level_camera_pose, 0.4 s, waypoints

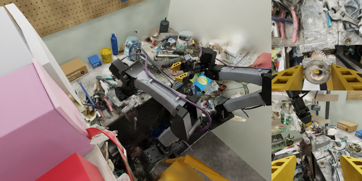R 216 576 533, -97 9 -21, -21 2 98, 65. L -55 614 413, -18 95 25, 81 0 59, 38. Camera 827, 0 81 58, 100 0 0
R554644383403509479479502598065 L486654353482595525581500559038

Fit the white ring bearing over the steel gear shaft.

L486657355491599514582500558034
